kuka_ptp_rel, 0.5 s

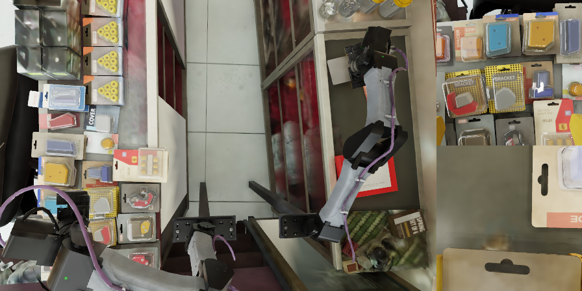R joints -14 157 136 -51 18 59, 555 -372 34, 21 -37 -90, -96 -26 -11, 90. L joints 68 84 88 -67 -8 -16, 107 503 309, 4 47 -88, 100 -7 1, 92. Camera 273 188 974, 1 -6 -100, -1 -100 6

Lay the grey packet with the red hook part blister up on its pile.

R: PTP_REL {A1 4.96, A2 -10.63, A3 -8.73, A4 -4.69, A5 -11.87, A6 4.37}
R: GRIP(78.5)
L: PTP_REL {A1 -5.49, A2 0.25, A3 -10.08, A4 -4.01, A5 28.68, A6 -31.09}
L: GRIP(82.4)
